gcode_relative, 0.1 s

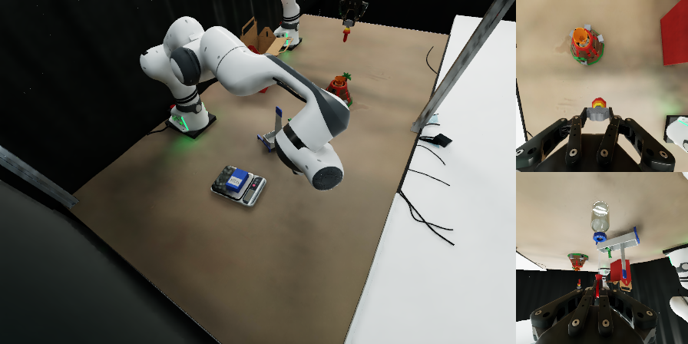R 607 -503 224, -47 79 -40, -86 -51 0, 7. L 469 267 299, 0 0 -100, -100 -1 0, 49. Camera 811 -1087 771, -37 48 -80, 84 54 -6

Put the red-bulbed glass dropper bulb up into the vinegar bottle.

T1 G91 G1 X0.1 Y-0.4 Z-4.5 A0.0 B-0.6 C0.0 S0.0
T2 G91 G1 X0.0 Y0.0 Z0.0 A0.0 B0.0 C0.0 S8.5
